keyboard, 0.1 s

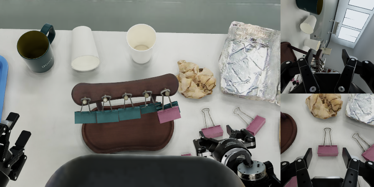R 187 1110 311, -14 76 63, 98 0 21, 68. L -255 937 278, 33 22 92, -15 -95 29, 67. Camera 1149, 0 94 35, 100 0 0

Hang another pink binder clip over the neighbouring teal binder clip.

R> d1 f4
